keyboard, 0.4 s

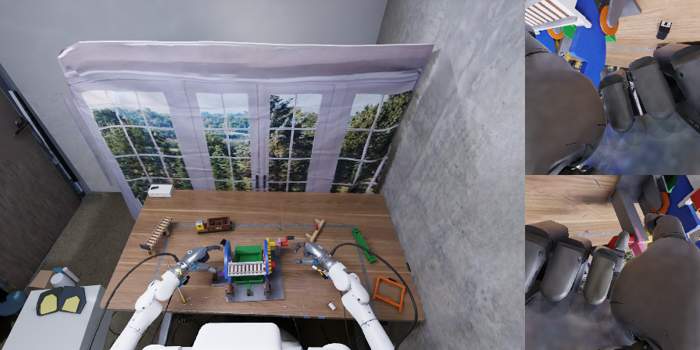R 136 1180 627, -60 80 5, -21 -10 -97, 25, tips -71 -144 226, -70 -178 227, -35 -148 128, -15 -150 123, 1 -156 117. L -215 1175 600, 66 75 5, -8 1 100, 88, tips -70 120 220, -72 226 219, -27 155 120, -5 155 118, 13 161 109. Camera 1312, -1 71 70, 100 1 0

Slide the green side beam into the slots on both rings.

R> d56 f3 w20 k3 e9 l5 x1 L> a2 r24 w26 i1 e2 l9 z7 thumb -1 -3 -1 index -1 3 -1
